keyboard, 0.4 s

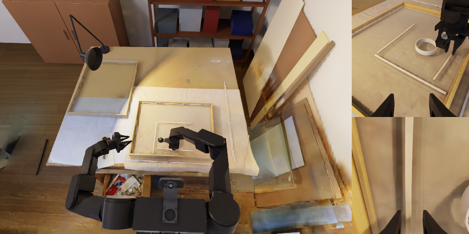R -5 1298 563, -2 100 -10, 8 10 99, 21. L -287 1144 552, 80 35 49, 52 0 -85, 33. Camera 1330, 0 85 53, 100 -1 0

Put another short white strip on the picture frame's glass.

R> d2 f3 w1 L> z2
